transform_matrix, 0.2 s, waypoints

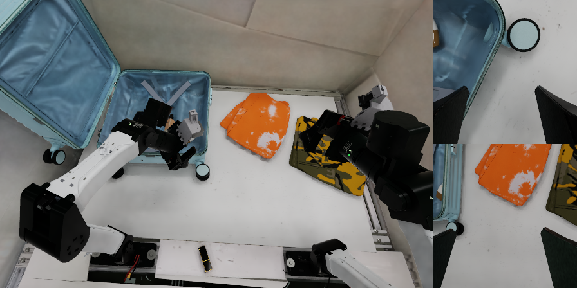R 249 -229 361, 88 18 -45, 4 -95 -31, 95. L 294 149 157, 30 -52 -80, -88 -48 -2, 74. Camera -91 23 840, 54 1 -84, 5 -100 2
right matrix: 0.481 0.040 0.876 0.249 -0.256 -0.949 0.184 -0.229 0.839 -0.313 -0.446 0.361; gripper: 0.095
left matrix: 0.372 -0.878 0.302 0.294 -0.709 -0.479 -0.518 0.149 0.599 -0.021 -0.800 0.157; gripper: 0.074

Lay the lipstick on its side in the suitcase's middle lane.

right matrix: 0.480 0.040 0.876 0.249 -0.257 -0.949 0.184 -0.229 0.839 -0.313 -0.445 0.361
left matrix: 0.009 -1.000 0.023 0.195 -0.794 -0.021 -0.608 0.108 0.608 -0.013 -0.794 0.162; gripper: 0.070
